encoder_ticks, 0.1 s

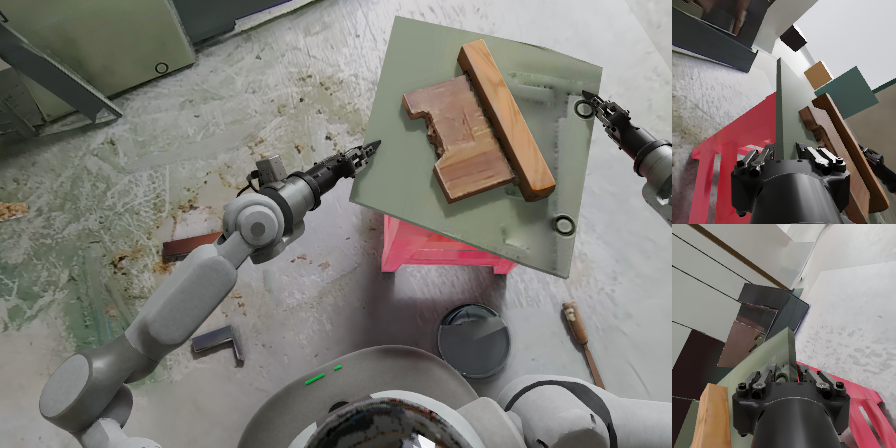R joints -114 32 85 95 130 -29 8, 450 -643 475, 90 -2 -43, -39 -48 -79, 30. L joints 3 -67 40 -94 -119 21 -24, 521 -225 478, 34 -84 -42, -38 -53 76, 31. Camera 121 12 1500, 27 -11 -96, -39 -92 0
747,2410,3010,3126,3524,1723,2144,30,2086,1291,2499,978,689,2282,1771,31

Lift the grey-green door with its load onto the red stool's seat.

702,2388,3015,3122,3537,1746,2110,0,2080,1288,2516,980,689,2273,1781,0
